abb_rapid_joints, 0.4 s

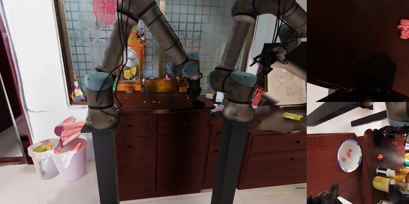R joints 16 -73 91 -63 -70 -70, 322 -667 324, 15 73 -67, 15 65 74, 88. L joints 7 -66 116 -154 -82 61, 235 -210 136, 16 -22 -96, 57 -77 27, 9. Camera -715 199 445, 95 -13 -30, -13 -99 1
T_ROB_R: MoveAbsJ [16.0,-73.0,90.7,-63.2,-69.9,-70.2], vmax, fine, tool0;
T_ROB_R: g_MoveTo 87.6;
T_ROB_L: MoveAbsJ [6.7,-65.8,116.3,-154.4,-82.1,60.9], vmax, fine, tool0;
T_ROB_L: g_MoveTo 9.2;

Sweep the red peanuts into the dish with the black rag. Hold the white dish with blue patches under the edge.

T_ROB_L: MoveAbsJ [7.4,-69.1,121.1,-155.0,-83.5,63.9], vmax, fine, tool0;
T_ROB_L: g_MoveTo 0.1;
